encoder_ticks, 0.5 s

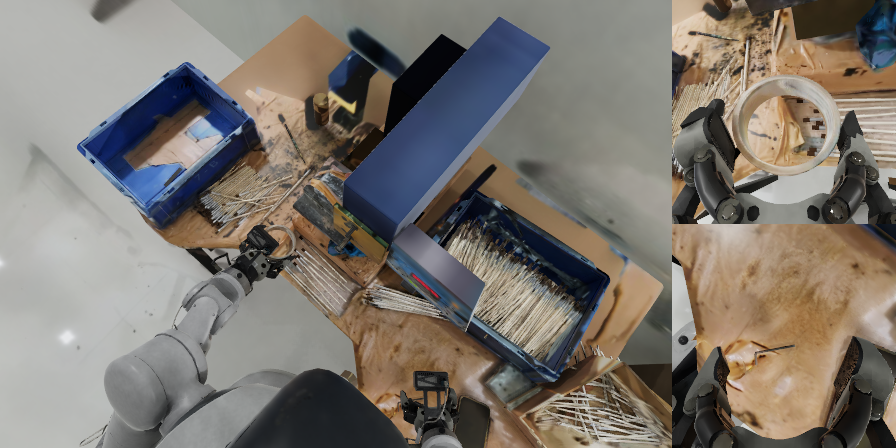R joints -5 -19 -21 -138 -19 30 33, 312 -128 99, 44 40 -80, 67 -74 -1, 103. L joints 124 -95 -111 -134 88 -16 -25, 328 369 119, 89 14 -44, 6 -98 -19, 96. Camera 180 28 1205, 25 23 -94, 69 -72 0
1987,1829,1812,477,1829,2392,2427,103,3459,972,781,526,3053,1867,1758,96

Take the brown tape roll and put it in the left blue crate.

1929,2005,1823,471,1799,2314,2395,104,3370,966,724,512,3004,1962,1600,56
